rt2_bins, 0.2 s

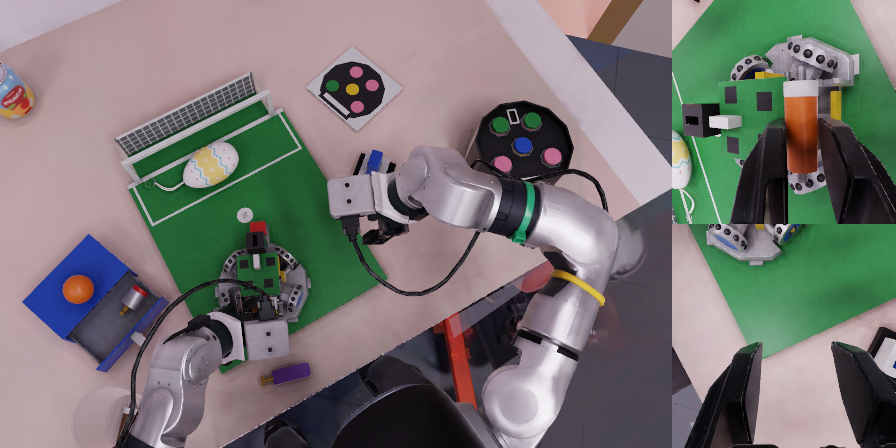R 292 -132 146, 17 38 -91, 90 -43 -1, 41. L 283 48 87, 25 -59 -77, -77 36 -53, 18. Camera 93 36 915, 27 -17 -95, -52 -85 0

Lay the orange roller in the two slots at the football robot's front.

0 128 128 128 128 128 128 129 128 128 128 128 128 128 255
